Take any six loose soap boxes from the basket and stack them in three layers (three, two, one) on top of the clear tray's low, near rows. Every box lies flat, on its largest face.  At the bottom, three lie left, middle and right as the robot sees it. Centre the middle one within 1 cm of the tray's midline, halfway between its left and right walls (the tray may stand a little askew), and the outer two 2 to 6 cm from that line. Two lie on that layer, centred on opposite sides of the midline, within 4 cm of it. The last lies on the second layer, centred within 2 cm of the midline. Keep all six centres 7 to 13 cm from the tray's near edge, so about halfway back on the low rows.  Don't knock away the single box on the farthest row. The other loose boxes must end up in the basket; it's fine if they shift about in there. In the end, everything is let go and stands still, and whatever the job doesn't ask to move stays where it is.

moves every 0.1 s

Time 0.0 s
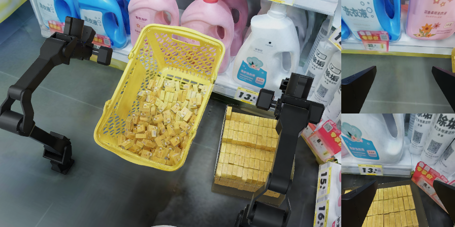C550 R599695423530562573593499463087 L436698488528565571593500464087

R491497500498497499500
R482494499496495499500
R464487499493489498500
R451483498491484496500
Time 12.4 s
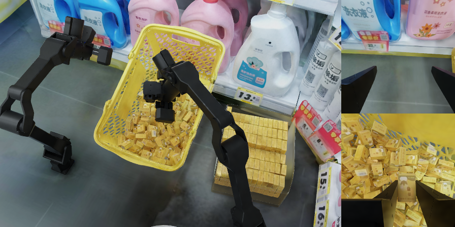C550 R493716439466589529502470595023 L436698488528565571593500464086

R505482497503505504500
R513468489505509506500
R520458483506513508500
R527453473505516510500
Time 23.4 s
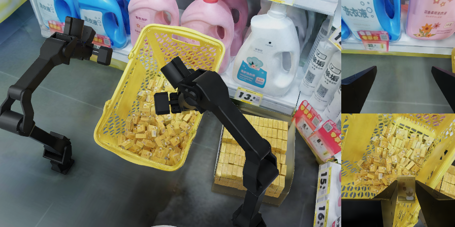C550 R517685410489582555599507510024 L436698488528565571593500464086

R561492469496532522500
R564511476494536515500
R564523481492538511500
R562533484490540508500
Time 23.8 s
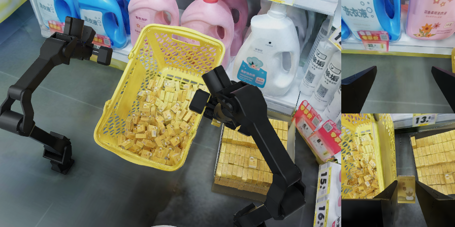C550 R543689401500585552588525459024 L436698488528565571593500464086

R560536486490541506500
R559540488490542504500
R558542488490543503500
R556545488490545503500
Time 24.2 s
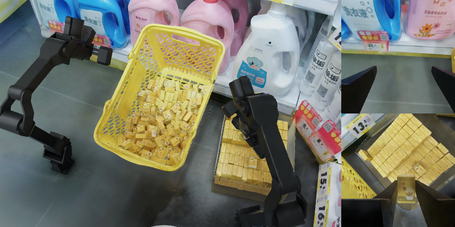C550 R567705395521592533547520414024 L436698488528565571593500464086

R554546489491546503500
R548550489491545503500
R543552490491543503500
R527546493493532504500
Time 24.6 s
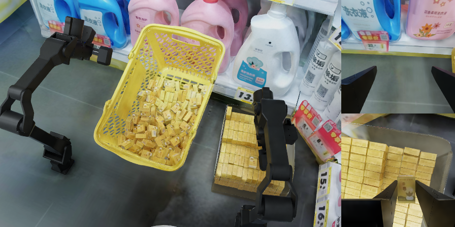C550 R585725391530595505488509401024 L436698488528565571593500464086

R515539496495523504500
R505527499498510503500
R501520500500504501500
R500514500
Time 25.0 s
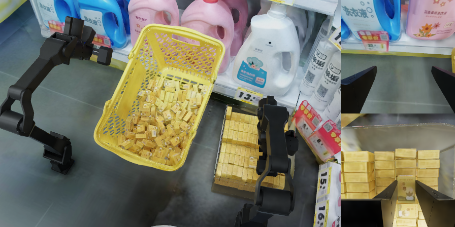C550 R587735390527596498474505404024 L436698488528565571593500464086

R500512500
R500506500
R500502500
hold
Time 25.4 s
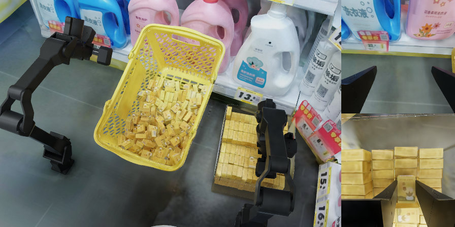C550 R587738390527596498474505404024 L436698488528565571593500464086

hold
R500502501
R500505501
R500504501500500500514
R500502500499500500514
R500500500499500500509
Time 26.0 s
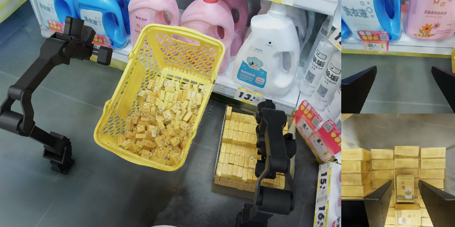C550 R587739390527596498474505404039 L436698488528565571593500464086

hold
R500493500
R500486500
R499475500501494499500
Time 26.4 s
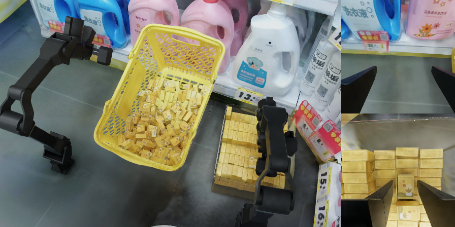C550 R587735390528596498475505403037 L436698488528565571593500464086

R499468501501489497500
R489459505503474495500
R479455507504462494500
R469455510505455494512
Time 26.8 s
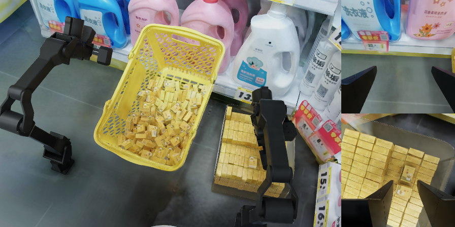C550 R582719393531594514515510402040 L436698488528565571593500464086

R464458511506455494512
R458460512506455493505
R456461512506454492500
R453462513507454491500
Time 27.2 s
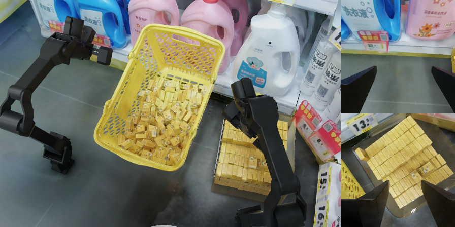C550 R565703398522589540571513431049 L436698488528565571593500464086

R453462513508456491500
R449464515508456488500
R447466516509457486500
R443470519509458483500
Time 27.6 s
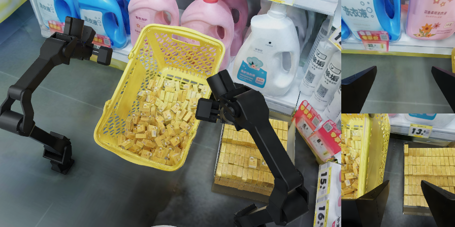C550 R544689405505581558599503487049 L436698488528565571593500464086

R441473521509459481500
R440485526507463479500
R439495530505466478500
R445514535500473480500
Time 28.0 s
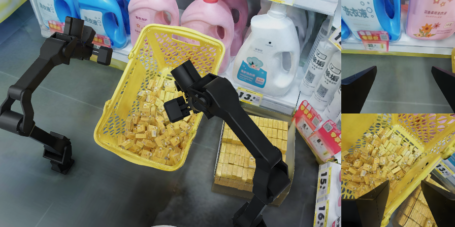C550 R520685416495577564590475536049 L436698488528565571593500464086

R452528538496479482500
R461541538492484485500
R466547538491486488500
R473551537491488490500
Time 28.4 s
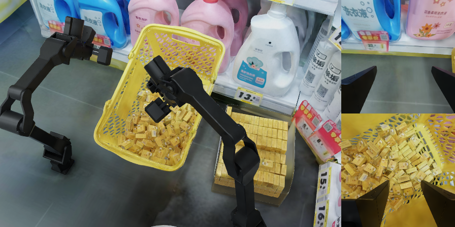C550 R505702431497584554573465558049 L436698488528565571593500464086

R475553537491489490500
R481551534492490491500
R485548531493490492500
R491536522495493495500
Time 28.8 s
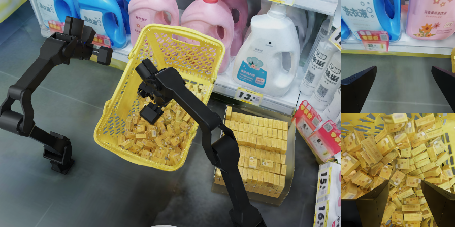C550 R498722443501590544560464572049 L436698488528565571593500464086

R495525515497496497500
R497511506
R499503502
hold
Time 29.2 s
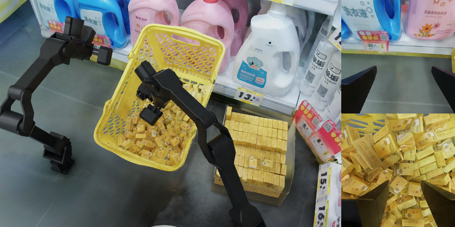C550 R497727446502591542558464574049 L436698488528565571593500464086

hold
R499507504
R499513507500499499500
R500519510501500498500
R500521510
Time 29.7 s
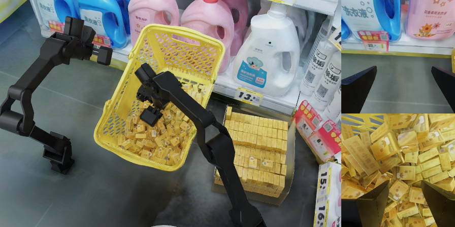C550 R497732448502590543557463574049 L436698488528565571593500464086

R500517509
R500512507
R500508504
R500508503
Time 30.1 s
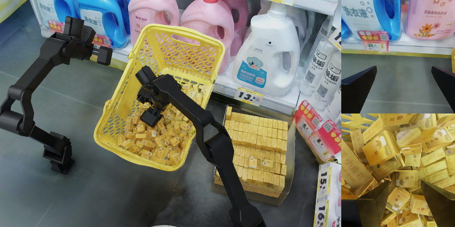C550 R497737451503590543557463573049 L436698488528565571593500464086

R501505502
R500503501
R500502500500499500484
R500501501500499500484
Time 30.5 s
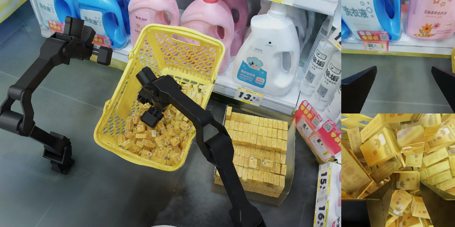C550 R497738451502590544557463574038 L436698488528565571593500464086

R500501501500500500494
R500500500500500500495
R500495498500500499495
R500489496500500500495
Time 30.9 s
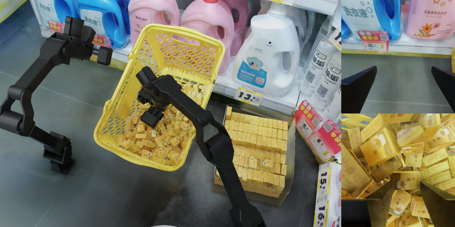C550 R497737451503590543556463574038 L436698488528565571593500464086

R499480494501501501505
R498474493502502502500
R500467490505505504500
R502462486507508506500
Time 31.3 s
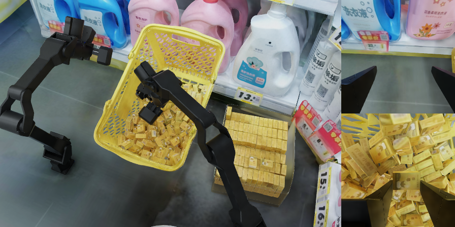C550 R496725447502588547561462569038 L436698488528565571593500464086

R503470487506507506500
R503479490504505504500
R502491494502502501500
R501497499
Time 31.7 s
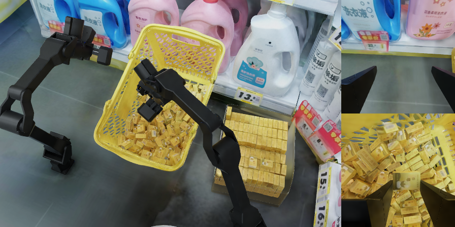C550 R497718444501585552567461563038 L436698488528565571593500464086

hold
hold
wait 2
R502492495501502502500
R504483490502504503500
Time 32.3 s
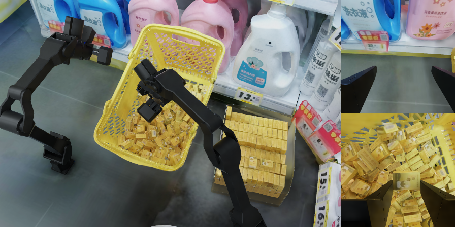C550 R498716443501585553568461562038 L436698488528565571593500464086

R511467478504508508500
R516456469505511511500
R523450462505516518500
R528449459504519522500
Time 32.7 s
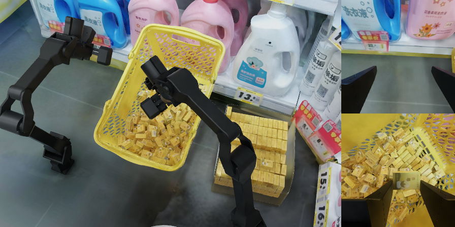C550 R504698431495581559584471546038 L436698488528565571593500464086

R534453456502523529500
R538457455500525534500
R544472457497529535500
R548482459495533534500
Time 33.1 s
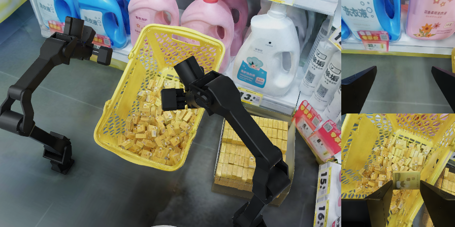C550 R521683414484576563599514509038 L436698488528565571593500464086

R550503466491537530500
R550517473488539526500
R548532480484541521500
R545540484482542517500
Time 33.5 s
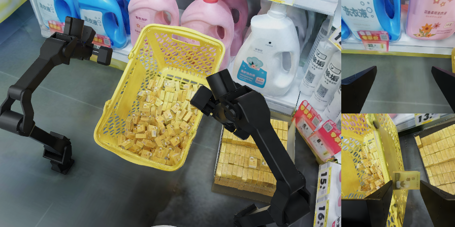C550 R541690403493582557577541452038 L436698488528565571593500464086

R541547488481543513500
R539550490480544510500
R535552491479544506500
R534554492478544503500
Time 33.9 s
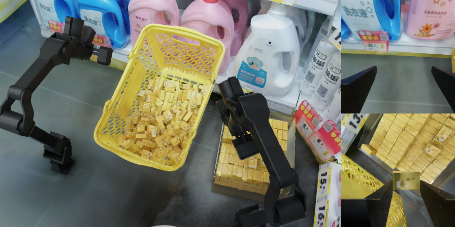C550 R556710398511594531528527408038 L436698488528565571593500464086

R528555493478541499500
R525554493477540496500
R515545495481530495500
R508536497486521495500
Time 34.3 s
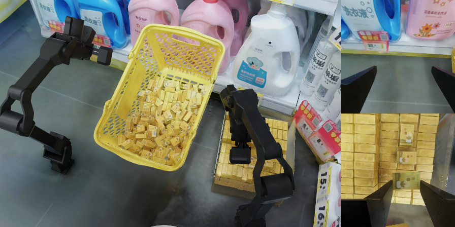C550 R564729396524597495480500402038 L436698488528565571593500464086

R502526499493509497500
R501520499497503499500
R501515500
R501512500
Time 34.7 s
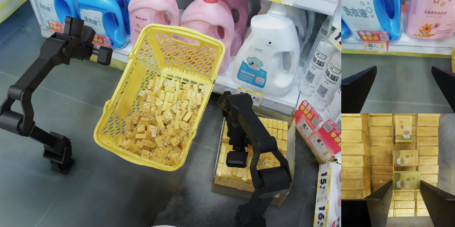C550 R565737395525596489475496403038 L436698488528565571593500464086

R500507499
R500502500
hold
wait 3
R499504499
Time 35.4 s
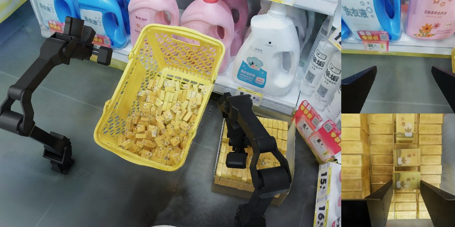C550 R565738395525596490475496403038 L436698488528565571593500464086

R498507498
R499505498500500500514
R500501500501500500514
R500500500500500500509
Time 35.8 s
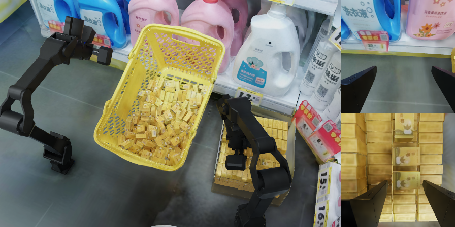C550 R564740395525596490476496403053 L436698488528565571593500464086

hold
R500492500
R500485500
R500474500502493502500
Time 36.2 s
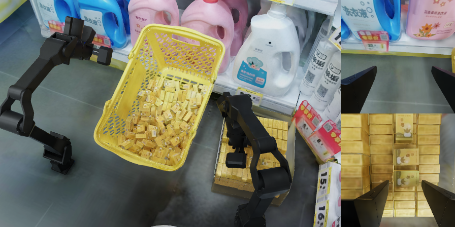C550 R564736395525596491476497403051 L436698488528565571593500464086

R499466500505487503500
R493458502510472504500
R488454502513460504500
R482453502514453501500
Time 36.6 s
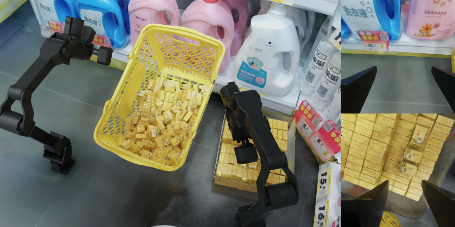C550 R561719396519597513519510402051 L436698488528565571593500464086

R479455503514453498500
R476457504514454495500
R475458504515454493500
R472461505514454490500
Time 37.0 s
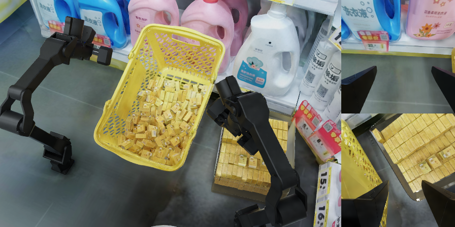C550 R551702399506591540574523437051 L436698488528565571593500464086

R471463506514455488500
R468467508513455484500
R468470509513456482500
R465474512512457479500
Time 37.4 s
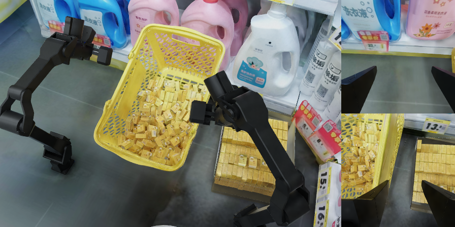C550 R538689403494583556600509498051 L436698488528565571593500464086

R464478515512459477500
R462486519510460473500
R461493522509461471500
R460507529505461470500
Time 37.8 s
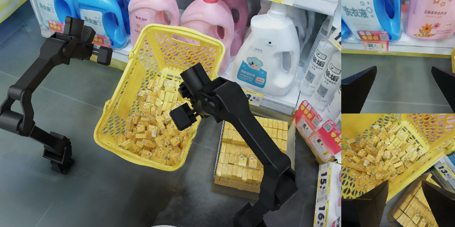C550 R523685411489579561582472551051 L436698488528565571593500464086

R460517534502462469500
R464533539496464471500
R467545540492466473500
R474554540489467477500
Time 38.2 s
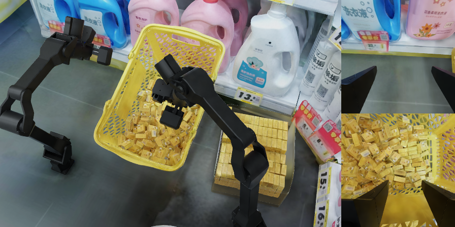C550 R509700426492587549532455584051 L436698488528565571593500464086

R477558538488467480500
R483557534489466484500
R485555529489466488500
R491542519492474492500
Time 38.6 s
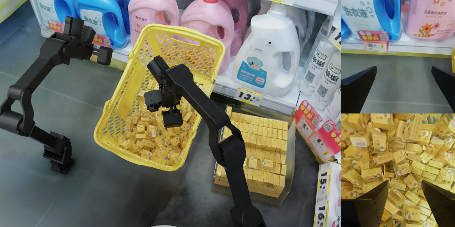C550 R502723439492595530482469593051 L436698488528565571593500464086

R494530512494482495500
R498514505497492498500
R499504502499497499500
hold
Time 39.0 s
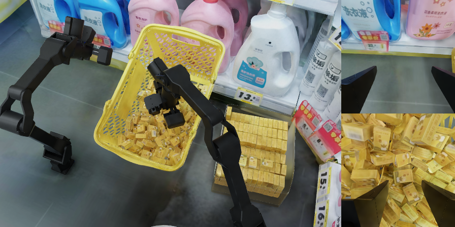C550 R501729441492596526471473592051 L436698488528565571593500464086

hold
hold
hold
R500507502497500504500
R500513504494500508500
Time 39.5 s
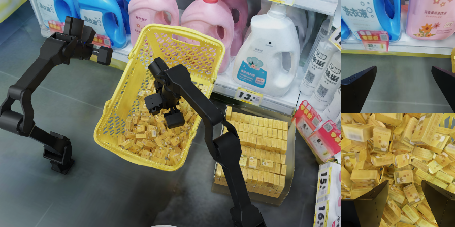C550 R501730441489597523472475593051 L436698488528565571593500464086

R499516504492500510500
R497515504492500511500
R496514503495500507500
R496515502498500503500
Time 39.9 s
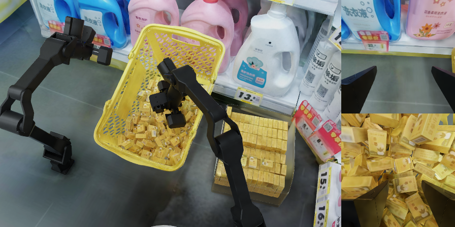C550 R500736442477596515476480595051 L436698488528565571593500464086

R497513502
R498510502
R499504501
R500502501
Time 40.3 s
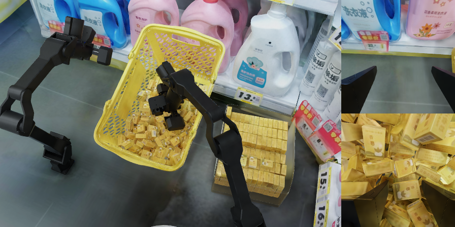C550 R499739443477596515475480595051 L436698488528565571593500464086

R500500500500500500481
R500501500500500500481
R500500500500500500492
R500500500500500500494
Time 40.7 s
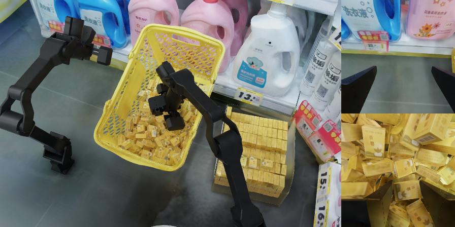C550 R499739443477596515475480595039 L436698488528565571593500464086

R500493499500500500494
R501486497500500500494
R501476496501504501504
R502469495502507502500
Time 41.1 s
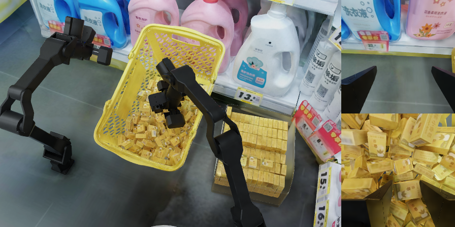C550 R499733442477596516479479595039 L436698488528565571593500464086

R502470494503510503500
R502475494503510504500
R502487496501506502500
R501496499
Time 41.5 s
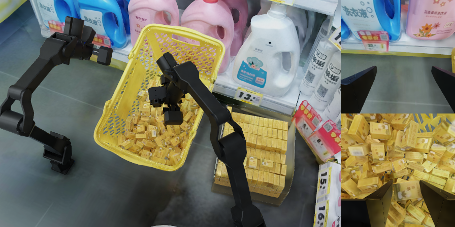C550 R500725440476595521490476597039 L436698488528565571593500464086

hold
hold
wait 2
R501492497501505502500
R502483494502509503500
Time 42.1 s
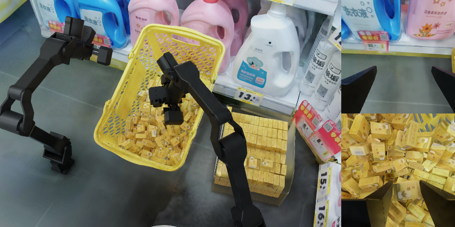C550 R500723440476594523493475597039 L436698488528565571593500464086

R506467486503516506500
R509455479504520509500
R514447472504522512500
R516444468505522514500
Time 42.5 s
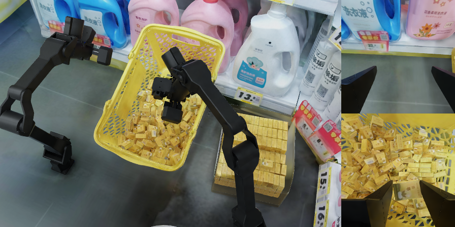C550 R504704431472589536523470593039 L436698488528565571593500464086

R521446463505520516500
R526450462505519516500
R534459461504520516500
R540465461504521516500
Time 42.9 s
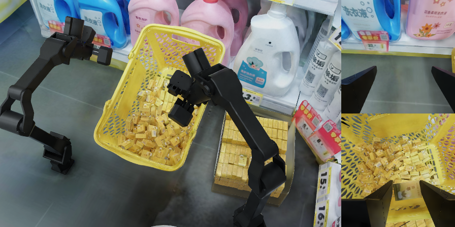C550 R515685416466579551554473579039 L436698488528565571593500464086

R548485465500525514500
R552501470496528513500
R554522478491531511500
R555534482489533509500
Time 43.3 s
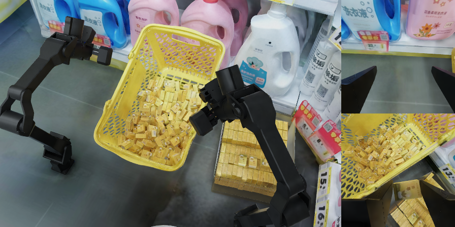C550 R537687405476578558585488552039 L436698488528565571593500464086

R552544487487534507500
R549548490487535507500
R547551492488536507500
R544553493488535506500
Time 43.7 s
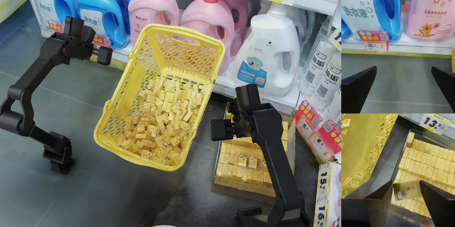C550 R557706400496586551600501505039 L436698488528565571593500464086

R538554494489533506500
R533554494489532507500
R522545496492525506500
R513536497494518505500
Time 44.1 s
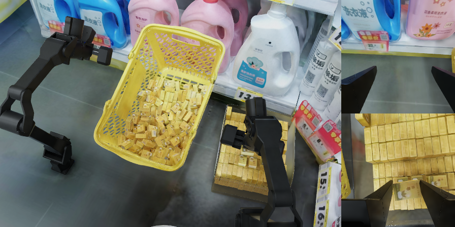C550 R568725398507592538594507466039 L436698488528565571593500464086

R505525499496509503500
R502518499498504502500
R500513500
R500512500
